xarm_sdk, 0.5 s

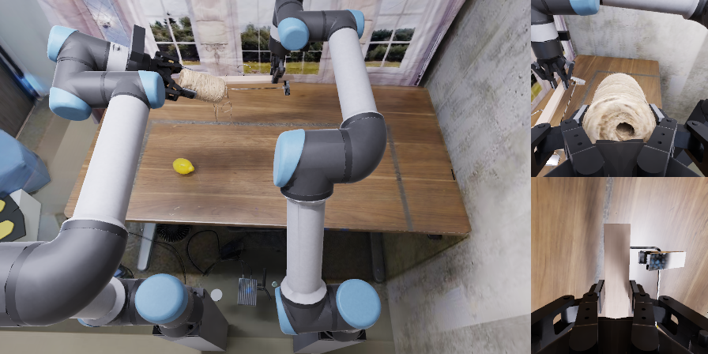R 717 -26 317, -2 12 -99, -98 -18 0, 27. L 474 193 496, 15 -86 -49, -99 -17 -1, 64. Camera -152 -6 1080, 52 0 -86, 2 -100 1
right.set_servo_cartesian([716.6, -26.4, 316.6, -180.0, 7.1, -79.9])
right.set_gripper_position(272)
left.set_servo_cartesian([474.1, 192.9, 496.2, -179.2, -60.5, -80.8])
left.set_gripper_position(639)

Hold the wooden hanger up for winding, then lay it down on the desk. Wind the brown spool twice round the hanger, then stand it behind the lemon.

right.set_servo_cartesian([716.7, -26.5, 316.5, -180.0, 7.0, -80.0])
right.set_gripper_position(3)
left.set_servo_cartesian([515.7, 211.3, 263.6, -180.4, -60.6, -79.5])
left.set_gripper_position(244)
